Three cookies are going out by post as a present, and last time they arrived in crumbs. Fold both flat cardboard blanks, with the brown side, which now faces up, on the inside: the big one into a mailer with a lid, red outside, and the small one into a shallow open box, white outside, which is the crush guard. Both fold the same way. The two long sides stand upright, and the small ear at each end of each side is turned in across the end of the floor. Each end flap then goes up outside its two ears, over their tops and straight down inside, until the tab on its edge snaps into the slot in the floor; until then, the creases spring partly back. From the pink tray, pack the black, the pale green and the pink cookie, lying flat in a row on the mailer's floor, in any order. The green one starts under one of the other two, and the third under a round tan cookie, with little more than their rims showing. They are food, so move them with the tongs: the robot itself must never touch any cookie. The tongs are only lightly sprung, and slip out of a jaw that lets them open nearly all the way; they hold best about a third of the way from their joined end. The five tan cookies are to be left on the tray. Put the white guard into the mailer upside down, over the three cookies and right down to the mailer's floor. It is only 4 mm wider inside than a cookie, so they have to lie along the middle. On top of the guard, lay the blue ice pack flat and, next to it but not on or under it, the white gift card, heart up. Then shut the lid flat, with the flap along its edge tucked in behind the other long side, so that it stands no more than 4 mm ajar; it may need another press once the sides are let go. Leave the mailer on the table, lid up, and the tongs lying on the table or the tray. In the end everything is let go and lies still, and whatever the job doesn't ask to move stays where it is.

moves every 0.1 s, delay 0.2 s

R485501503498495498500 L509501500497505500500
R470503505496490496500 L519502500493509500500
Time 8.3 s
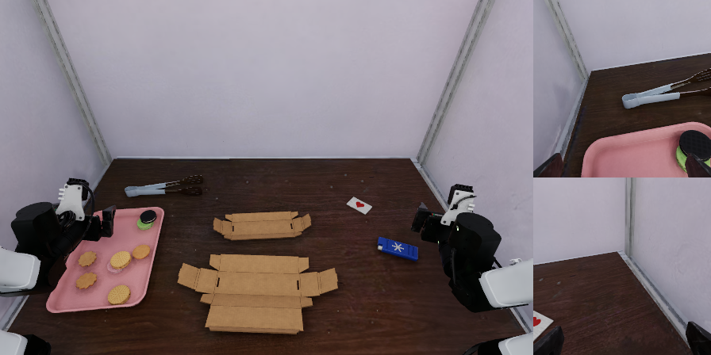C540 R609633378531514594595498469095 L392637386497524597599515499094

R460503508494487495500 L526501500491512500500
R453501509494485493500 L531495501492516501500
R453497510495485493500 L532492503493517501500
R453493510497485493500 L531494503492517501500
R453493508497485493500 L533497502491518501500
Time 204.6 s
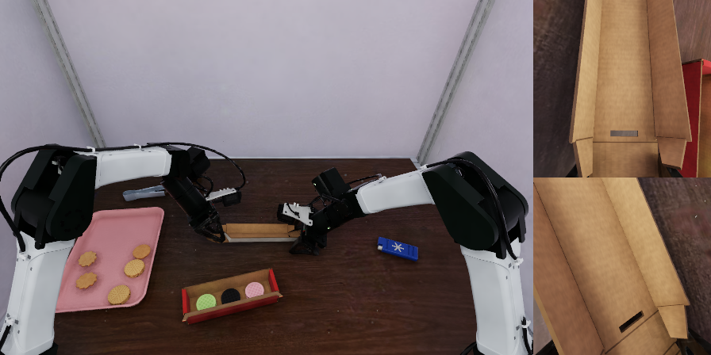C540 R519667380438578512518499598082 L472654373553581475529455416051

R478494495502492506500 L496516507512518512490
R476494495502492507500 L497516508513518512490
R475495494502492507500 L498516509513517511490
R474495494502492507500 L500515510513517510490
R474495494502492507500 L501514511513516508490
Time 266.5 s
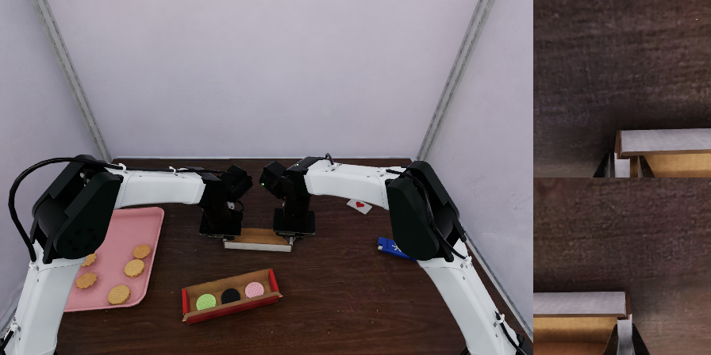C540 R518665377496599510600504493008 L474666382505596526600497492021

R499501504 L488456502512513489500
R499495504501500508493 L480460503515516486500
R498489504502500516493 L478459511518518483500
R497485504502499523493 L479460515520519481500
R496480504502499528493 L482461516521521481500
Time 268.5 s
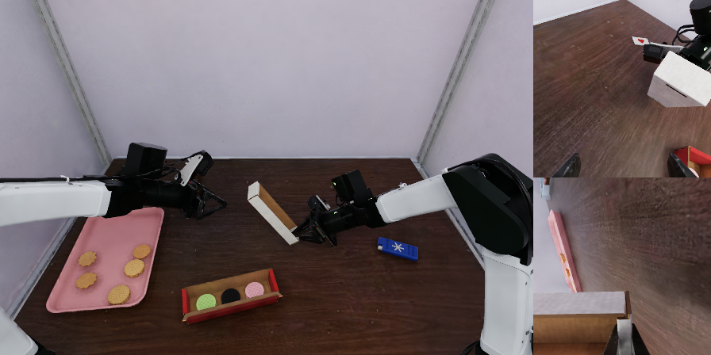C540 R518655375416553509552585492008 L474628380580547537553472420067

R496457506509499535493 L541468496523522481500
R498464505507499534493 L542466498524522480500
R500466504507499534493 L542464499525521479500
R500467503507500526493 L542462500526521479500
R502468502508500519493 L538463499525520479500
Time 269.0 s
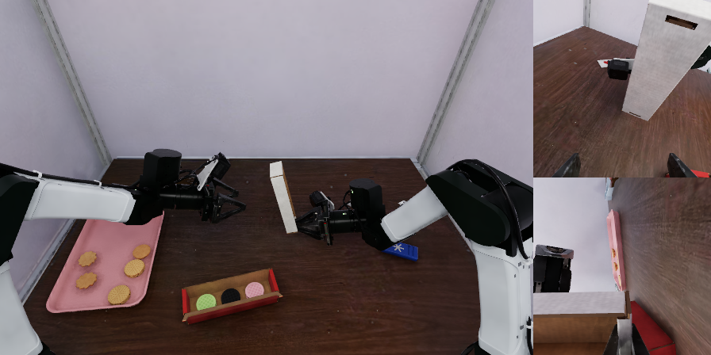C540 R516647377402519511518598495008 L488627379593529523530476408067

R503470501507501512493 L529466498521516482500
R503477501506501508493 L524468497517512485500
R504486502504502505493 L519471496514509488500
R504490502503502503493 L518472497512507490500
R503493502503502502493 L516476498510506491500
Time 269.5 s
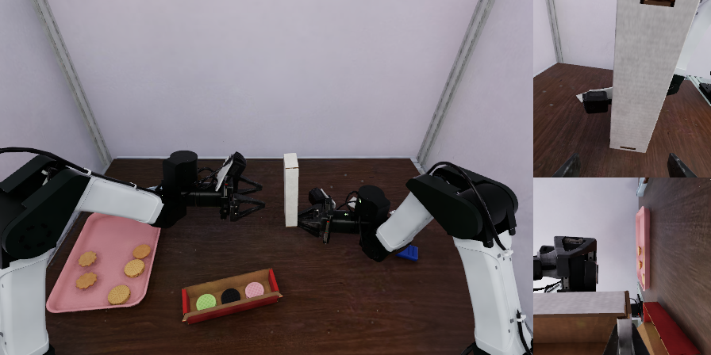C540 R516641377401502510501600498008 L500623379599511509510489401067

R502495503502502502493 L513481499508505493500
R501496502 L512483500507504493500
R500497501 L511484500507504494500
R500500501 L511484500507504494500
R500502502 L509484499506503494500
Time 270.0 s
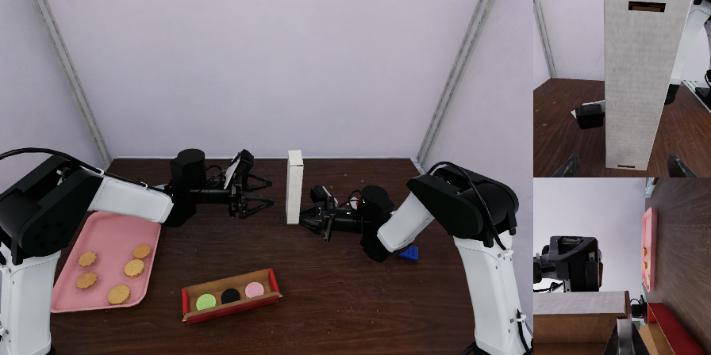C540 R517639377401498511499600501008 L505621379600506505505494400067

R500502502 L506484499506503495500
R500501502 L503485499505502495500
R500501502 L502485500505502495500
R500502501 L502486500505502495500
L502486500505502495500
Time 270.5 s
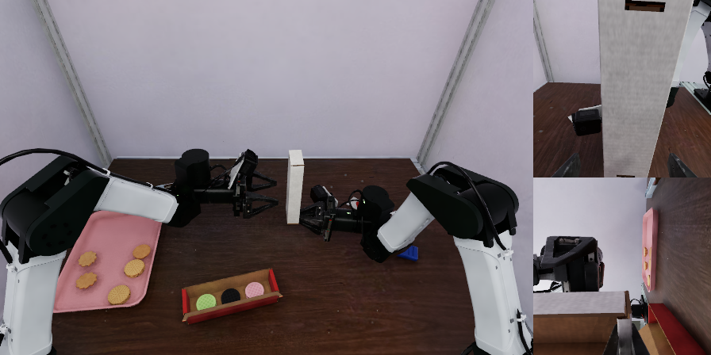C540 R517638377401498511498600501008 L507620378600504503503496400067

L502487500505502496500
L501490500504501497500
L500495500
hold
hold
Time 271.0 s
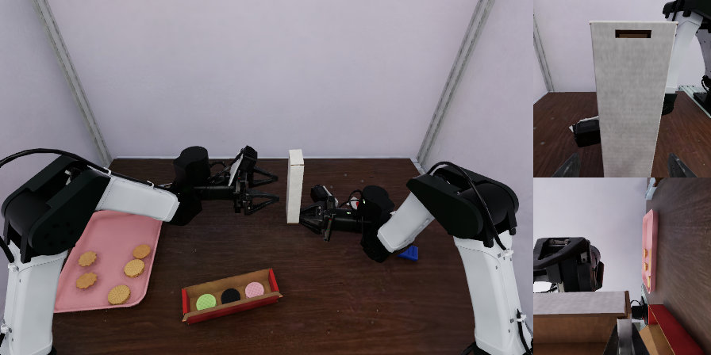C540 R517638377401498512498600501008 L508617378600500501501500400067

L500503500
L500503500
L500503500
L500503500
L500503500
L500503501
L500503501
L500503501
L500502500
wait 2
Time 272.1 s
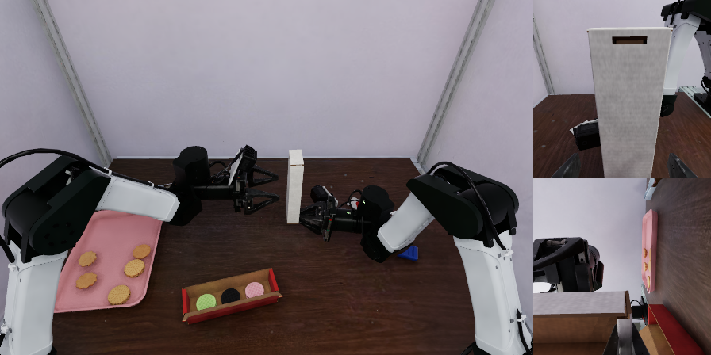C540 R517639377401498512498600501008 L508616378600499501501501400067

hold
L505502500499501501500
L509501499
L513501498
L514498499501502500500
L511496500
L510495502
L510495502
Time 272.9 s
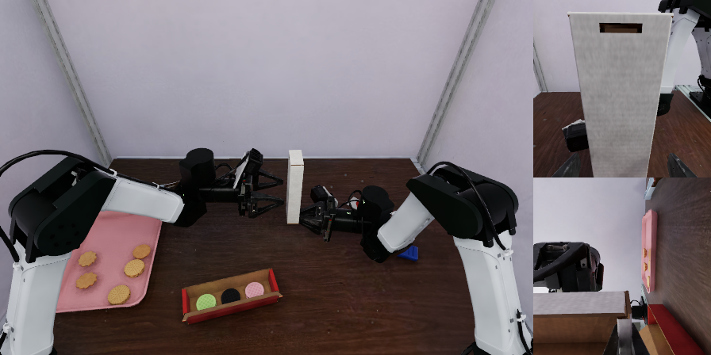C540 R517639377401498512499600501008 L511618377600501498498499400067

L510495503
L508495504
L506495503
L503495503
L502495504
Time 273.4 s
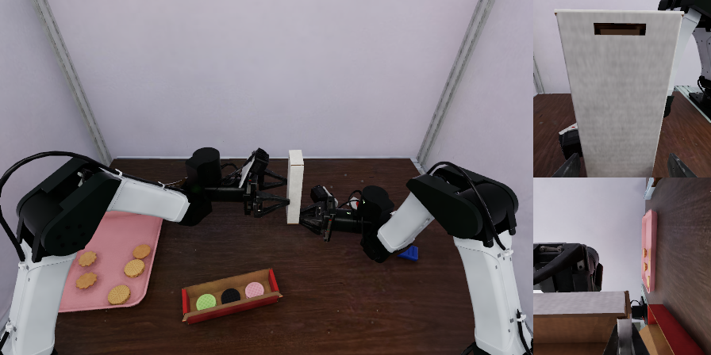C540 R517639377401498512499600501008 L514618376600501497497499400067

L502495503
L502495503
L501495503
L501497502502500499490
L500499501501500500490
L500500500501500500493
